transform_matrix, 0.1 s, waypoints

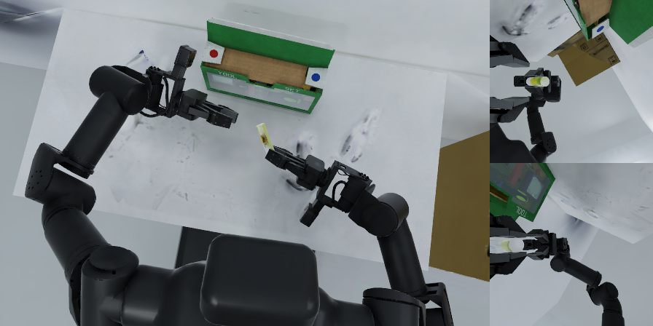R 316 -10 221, 28 96 1, -48 14 87, 21. L 379 110 238, -22 -97 4, -48 14 86, 44. Camera 153 29 1191, 13 3 -99, 17 -98 0
right matrix: -0.829 -0.482 0.283 0.316 0.248 0.136 0.959 -0.010 -0.501 0.866 0.007 0.221; gripper: 0.021
left matrix: 0.849 -0.481 -0.220 0.379 -0.171 0.144 -0.975 0.110 0.501 0.865 0.040 0.238; gripper: 0.044

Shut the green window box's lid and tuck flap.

right matrix: -0.832 -0.477 0.283 0.317 0.244 0.142 0.959 -0.011 -0.498 0.867 -0.002 0.220; gripper: 0.000
left matrix: 0.854 -0.472 -0.219 0.366 -0.170 0.145 -0.975 0.067 0.491 0.870 0.044 0.238; gripper: 0.045
